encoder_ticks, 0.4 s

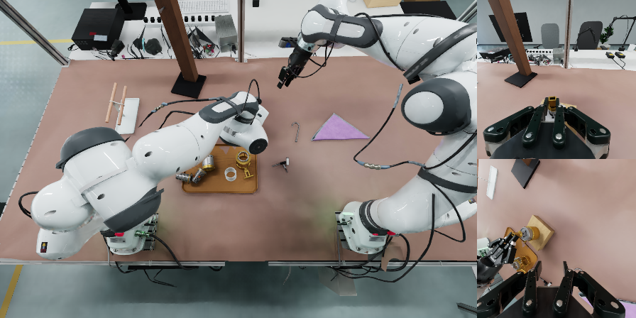R joints 11 30 13 -86 19 109 -20, 584 -191 222, -25 32 -91, 54 -73 -41, 50. L joints -92 39 39 -105 61 140 -121, 508 12 170, 84 15 -51, 16 -99 -2, 18. Camera -53 17 935, 35 1 -94, -1 -100 -1
2176,2394,2192,1069,2261,3288,1820,50,997,2491,2488,850,2738,3643,672,18

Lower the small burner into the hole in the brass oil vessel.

2176,2395,2192,1070,2261,3291,1822,50,999,2498,2486,845,2744,3650,658,0
